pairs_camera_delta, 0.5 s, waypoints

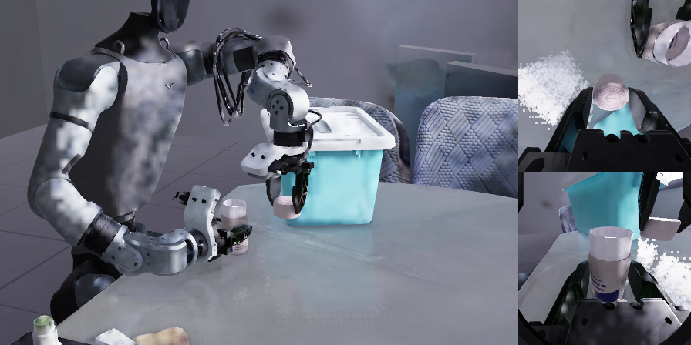R -40 94 1082, 57 -19 80, 82 17 -54, 45. L 45 53 1060, -3 95 31, -74 -23 63, 45. Camera 451, 0 -96 -30

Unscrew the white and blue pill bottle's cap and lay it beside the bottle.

R: position x=+0 y=+0 z=+0 rotation rx=+0.0 ry=-0.1 rz=+0.0 grip=-45 | L: position x=+4 y=+65 z=+15 rotation rx=-1.1 ry=+1.0 rz=-1.0 grip=-45
